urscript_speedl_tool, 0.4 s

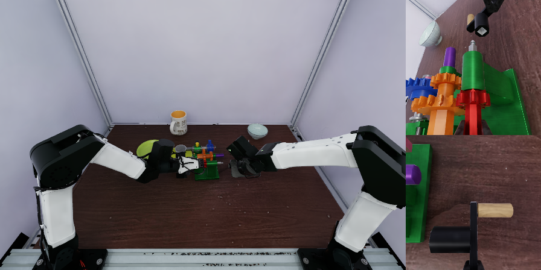R 154 582 485, -7 81 58, 100 2 10, 6. L -17 572 503, 81 42 42, 6 64 -77, 14. Camera 665, 0 63 77, 100 -1 0

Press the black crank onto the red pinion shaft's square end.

speedl(in_tool([0.002, -0.018, 0.000, 0.00, 0.01, 0.00]), a=5) # right
rq_move(255) # right
speedl(in_tool([0.000, 0.000, 0.000, 0.00, 0.00, 0.00]), a=5) # left
rq_move(255) # left
